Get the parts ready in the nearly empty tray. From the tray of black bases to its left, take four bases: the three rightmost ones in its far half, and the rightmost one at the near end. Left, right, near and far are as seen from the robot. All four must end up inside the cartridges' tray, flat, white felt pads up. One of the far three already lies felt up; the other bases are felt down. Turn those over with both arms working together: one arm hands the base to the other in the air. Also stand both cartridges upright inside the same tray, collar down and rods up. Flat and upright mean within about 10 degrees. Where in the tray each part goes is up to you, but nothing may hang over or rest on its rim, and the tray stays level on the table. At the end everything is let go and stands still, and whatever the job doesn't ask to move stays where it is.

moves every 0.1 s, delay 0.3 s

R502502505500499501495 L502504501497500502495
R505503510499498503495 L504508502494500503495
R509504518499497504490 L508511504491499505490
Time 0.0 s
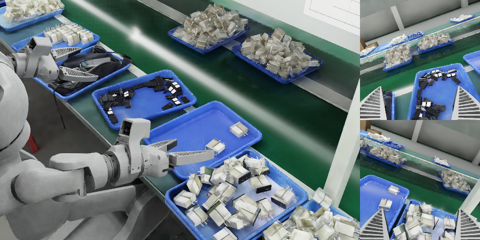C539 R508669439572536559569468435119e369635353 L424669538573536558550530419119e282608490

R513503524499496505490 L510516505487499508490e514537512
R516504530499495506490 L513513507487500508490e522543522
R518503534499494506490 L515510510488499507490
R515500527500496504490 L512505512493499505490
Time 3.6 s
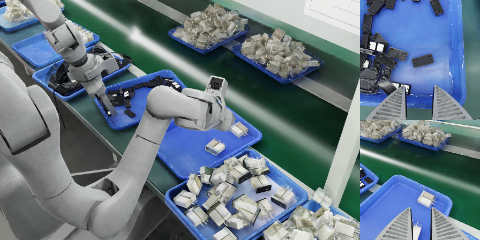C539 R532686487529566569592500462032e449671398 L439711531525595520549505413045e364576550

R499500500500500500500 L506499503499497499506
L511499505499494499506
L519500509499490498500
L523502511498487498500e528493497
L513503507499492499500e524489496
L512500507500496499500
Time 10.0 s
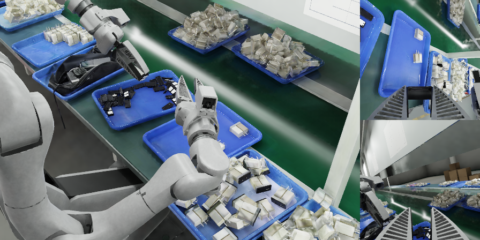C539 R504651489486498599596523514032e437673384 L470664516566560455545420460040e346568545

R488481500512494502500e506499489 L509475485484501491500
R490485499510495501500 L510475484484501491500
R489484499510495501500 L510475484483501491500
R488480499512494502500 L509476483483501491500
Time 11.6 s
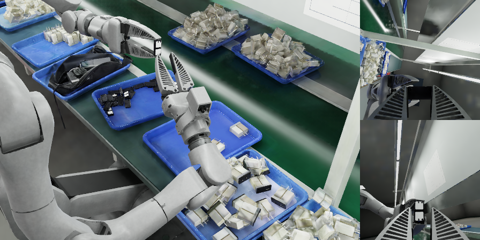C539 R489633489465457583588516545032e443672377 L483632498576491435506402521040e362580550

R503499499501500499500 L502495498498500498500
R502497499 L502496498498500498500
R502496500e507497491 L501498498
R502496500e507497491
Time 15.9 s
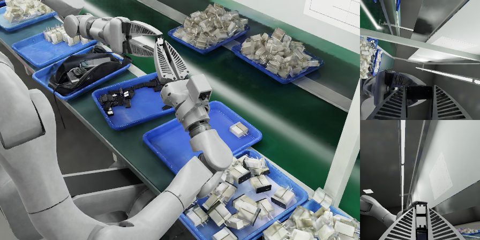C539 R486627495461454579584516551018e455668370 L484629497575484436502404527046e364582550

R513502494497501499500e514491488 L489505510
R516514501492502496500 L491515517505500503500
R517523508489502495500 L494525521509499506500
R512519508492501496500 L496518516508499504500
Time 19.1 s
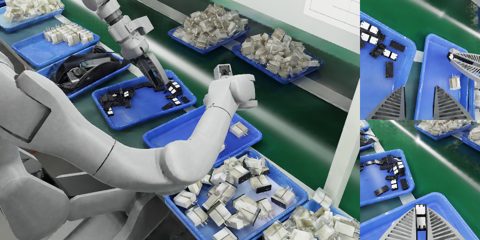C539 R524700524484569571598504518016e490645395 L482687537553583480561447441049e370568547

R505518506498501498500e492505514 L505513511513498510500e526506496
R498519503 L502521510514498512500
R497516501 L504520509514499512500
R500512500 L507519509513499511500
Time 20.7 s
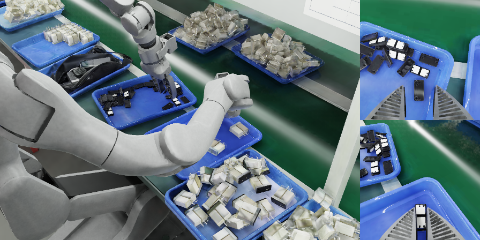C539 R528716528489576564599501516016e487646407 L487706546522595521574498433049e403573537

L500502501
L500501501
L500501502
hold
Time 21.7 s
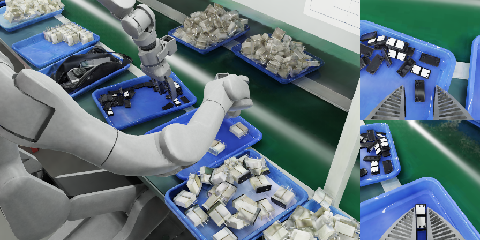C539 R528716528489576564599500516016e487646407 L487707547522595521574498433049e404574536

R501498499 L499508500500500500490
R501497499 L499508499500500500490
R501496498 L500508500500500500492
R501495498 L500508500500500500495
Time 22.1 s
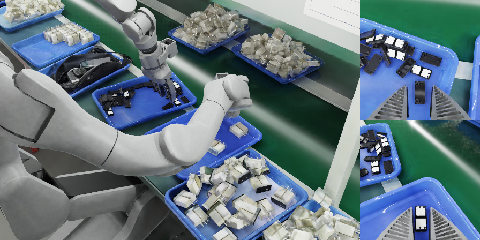C539 R528716528489576564599500516027e487646406 L487710547521595522574499433037e405576536

R501494498 L500507500
R501492498 L500507500
R501491498 L500507500
R500493499 L500505500
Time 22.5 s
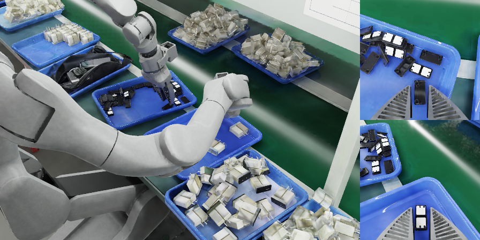C539 R528715528490576564599500516027e488646406 L487713547521595522574499433027e406577536

R500494500 L500504500
R500493500 L500504500
R500493500 L500504500
R500493500 L500503500
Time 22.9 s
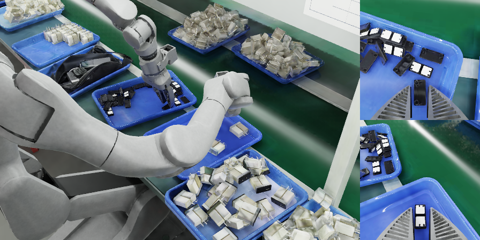C539 R528714527490577563599500516027e488645405 L487716547521595522574499433027e406579536

R500493500 L500503501
R500493500 L500503501
R500493500 L500502500
R501493500 L500501500
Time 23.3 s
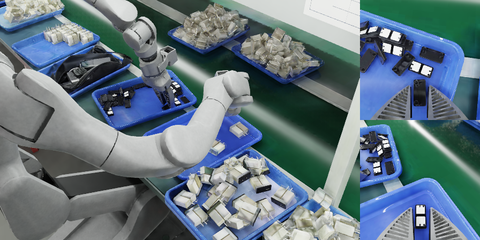C539 R528713527490577563599500516027e488645405 L487717547521595522574499433027e407580536

R501494500 L500501500
R500494500
R500495501
R500496501
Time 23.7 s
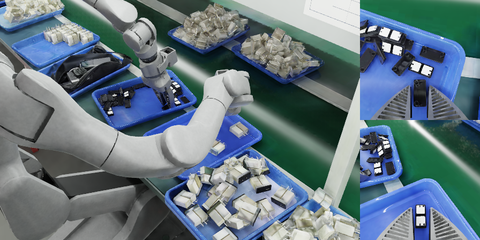C539 R529712526490577563599500516027e489645404 L487718547521595522574499433027e407580536

R500496501
R500496501
R500497501
hold
hold
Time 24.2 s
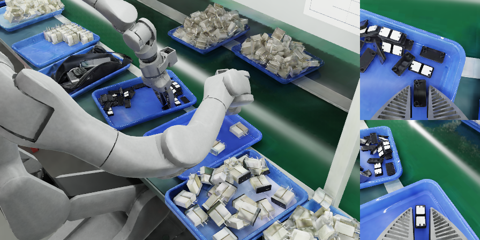C539 R529711527490576564599500516027e489645404 L487718547521595522574499433027e407580536

hold
L500500500500500500495
L500500500500500500495
L500500500500500500490
L500500500500500500490
L500500500500500500491
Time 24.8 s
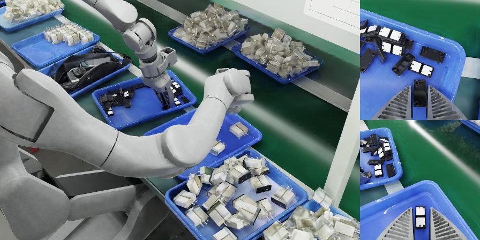C539 R529711527489576564599500516027e489645404 L487718547521595522574499433024e407580536

L500500500500500500491
L500500500500500500495
R500497499500500500525 L500499500500500500495
R500494498500500500525 L500498500500500500495
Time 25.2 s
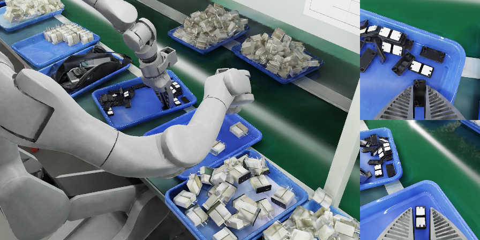C539 R529711527489576564599500516027e489645404 L487718547521595522574499433018e407580536

R500489496501500500514 L501496501500500500505
R500486495 L500494500
R496485492503500503500 L500488500
R491483491505499504500 L500483500
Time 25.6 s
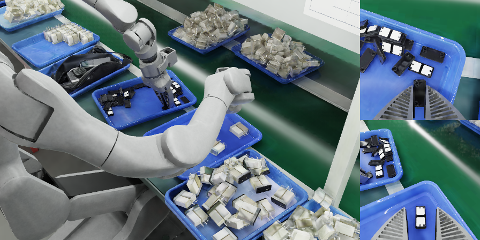C539 R529709526489576564599500516050e489644403 L487718547521595522574499433018e407580536

R490487490506499504500 L501472499499500499500
R488489491507499505500 L501464497497500499500
R490495492505499504500 L501469499
R489494491506499504500 L501473495493499495500e475490513
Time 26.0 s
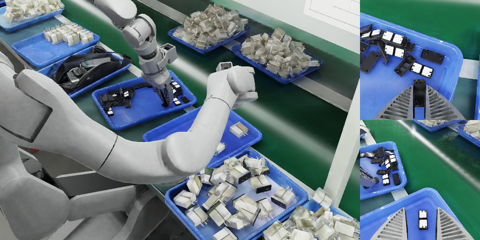C539 R527700524486571569599503516051e490644398 L487714547521595522574499433018e405577536

R487487491509499505500 L501472487486499491500e462494520
R486488489509499505500 L499474488483499490500
R485489489508499506500 L498476488483499490500
R485488489508499506500 L499477487483499490500
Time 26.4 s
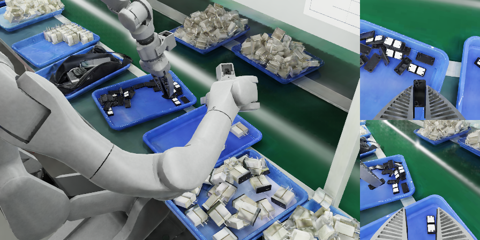C539 R524694522482563576598507518051e489647391 L488702544526596514574489433018e398572539

R485488490509499505500 L499477487483499491500e464513514
R484489490509499506500e485512484 L499477487484499491500e465516512
R484489489509499506500 L494485487483499491500
R482488491509499506500 L496483486483499491500
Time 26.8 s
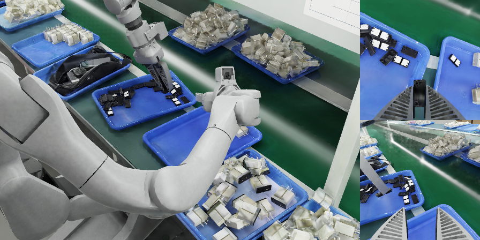C539 R519686518476550583597513520051e486650383 L488692538540591491570463439018e383572546

R483488491509499506500 L497480487483499491500
R485488490508499506500 L498479486483499491500
R485488490508499506500 L498480486483499491500e482518504
R485486491509499506500 L498480486483499490500e484520503
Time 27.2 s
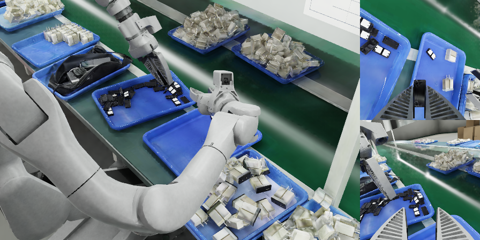C539 R514679515472536589596517523051e481654376 L488684533552580471564441451018e372577549

R485486491509499506500 L494485485482499491500
R484486491509499506500 L496483486483500491500
R484485491510499506500 L499480486483500491500
R484485491510499506500 L498481486483499491500
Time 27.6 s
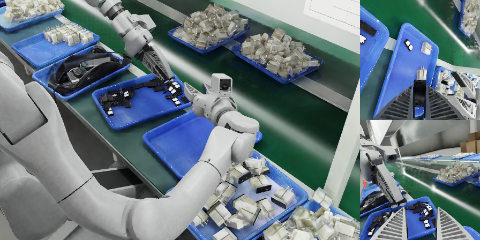C539 R509671511469522592594522527051e476657372 L488675527563563454554422468018e366583551

R485486491509499506500 L498480486483499491500
R485485492509499506500 L497481486483500491500
R486484492509499506500 L498481485484500491500
R486484492510499506500 L497482484484500491500e501523499
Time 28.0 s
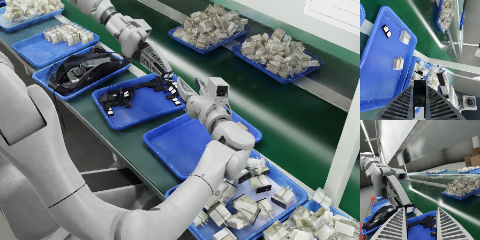C539 R504664507466506594592525531051e470660369 L488667521571541442543410489018e364589551

R486484491510499506500e481510500 L497482485483500491500
R486484491509500506500 L496486484483500492500
R486484492509500507500 L497484483483500492500
R486485492509499506500 L498481484483500491500
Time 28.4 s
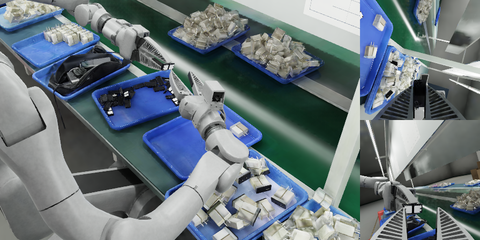C539 R499656504465490593589528536051e464663368 L489657516576515436529405511018e365597551

R488486492509499505500 L498482484483500491500
R492488494507500504500 L498486486486501493500
R494492495505500504500 L498490488489501494500
R496496497503500502500 L499494494494500497500
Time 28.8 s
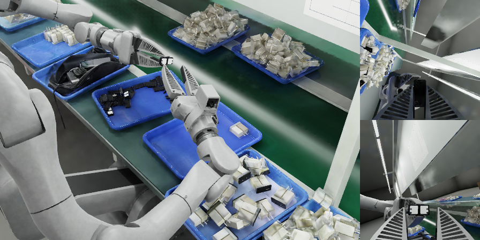C539 R493648501465476591586530541051e458666368 L488649510576489436516407534018e367606550

R498500499e500499495 L499499497
Re501498495 L500498500
R500503501
R500502501
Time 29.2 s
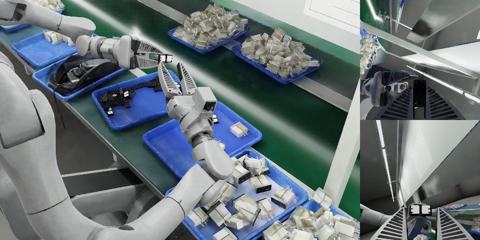C539 R492645499466469589585530543051e455667368 L488646506575477438510411545018e370612549

hold
hold
hold
hold
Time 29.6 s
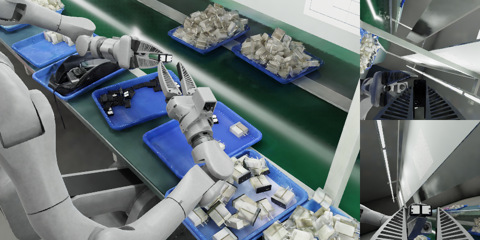C539 R491645499466468589585530543051e456667367 L488645506575476438510411545018e370612549

hold
R498499505499499501500
R496498509
R497496508
R497495507
R497495507500499500500
R497496506e506498501
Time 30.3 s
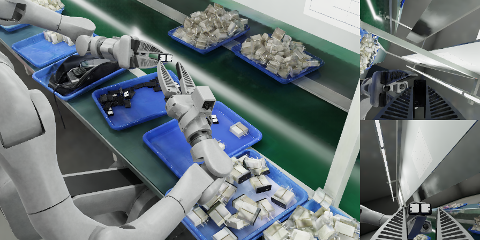C539 R491646501466469589584532543051e456667368 L488645506575476438510412546018e370612549

R498497505
R499496504
R499495505
R499495503
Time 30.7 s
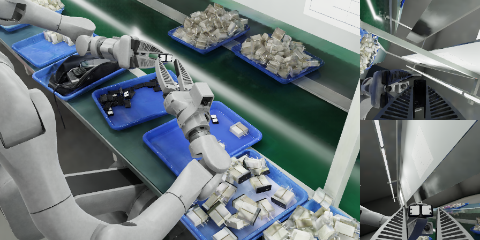C539 R489645503465469589584532544051e457667369 L488645506575476438510412546018e370612549

R499496503
R498497503
R499497502
R499498501
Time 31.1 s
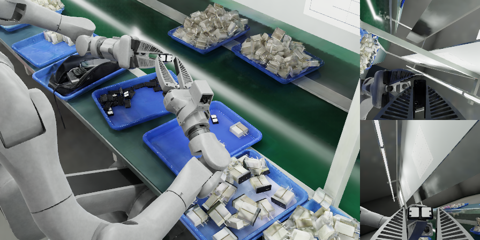C539 R489644505466469589584532544051e457667369 L488645506575476438510412546018e370612549

R499498501
R499498501
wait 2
R500500500500499500495
R500500500500499500495
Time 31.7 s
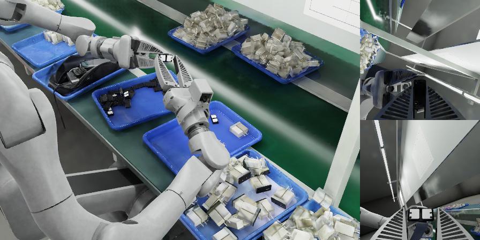C539 R489644505465469589584532544051e457667369 L488645506575476438510412546018e370612549

R500500500500500500490
R499500500500500500490
R500500500500500500490
R500501500500500500490
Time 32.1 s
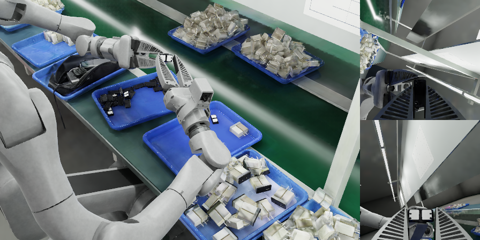C539 R489643505465469588584532544044e458667370 L488645507575476438510412546018e370612549

R500501500500500500495
R501500499500500500495 L499500500500500500530
R501500499500500500495 L498501501500500500530
R502500498500500500505 L497501502500500500517
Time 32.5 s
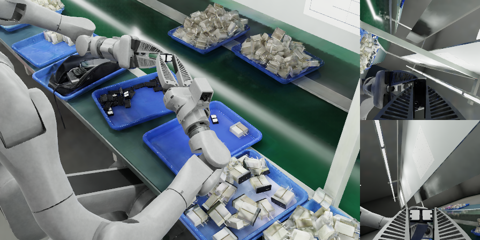C539 R489643506465469588584531544041e458667370 L488645507575476438510412546018e369612549

R503499497 L495502503
R507498495 L492504507
R510498493 L489506511501500500500
R511504495496500498500 L493512514508501502500
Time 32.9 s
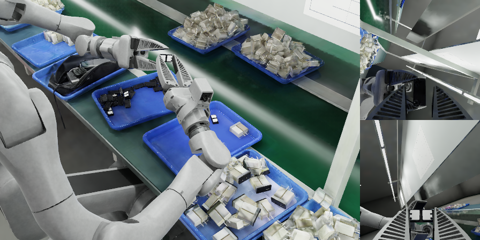C539 R489643505465469588584532544041e458667370 L487645507575476438510412546045e369611549

R512510498493500496500e516490492 L497517516513501505500
R513519503490500492500 L503516517516501505500
R513526506488500491500 L505516517518501505500
R514529508486501490500 L506516517518501505500
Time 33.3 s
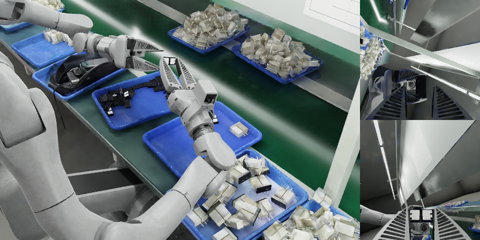C539 R492645503464473589584532543041e460665368 L484650511575483436512409539045e369610549

R513529508486501490500 L507517518519500505500
R512528508486500489500 L507518518519500506500e502476502
R512528508486500489500 L506516518519501506500e503477502
R513526508486500490500 L509511519519501504500
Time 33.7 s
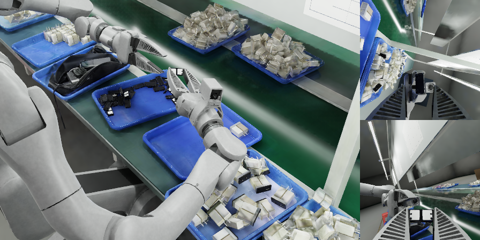C539 R497656506463493593588529538041e468661367 L485657517574505433521403515045e369603550

R513527508487500490500 L508514518519501504500
R514526509487500489500 L507516517519501505500
R514526509487500489500 L507516517518501506500
R515524509487500489500 L507516517518501505500
